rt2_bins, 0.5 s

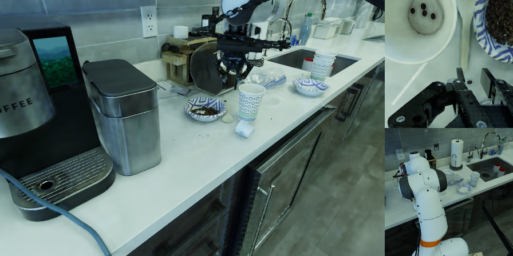R 701 81 91, -1 0 -100, 60 80 -1, 29. Camera 91 566 404, 74 -40 -55, -46 -89 2

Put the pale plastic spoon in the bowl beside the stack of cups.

0 128 128 122 128 128 128 172
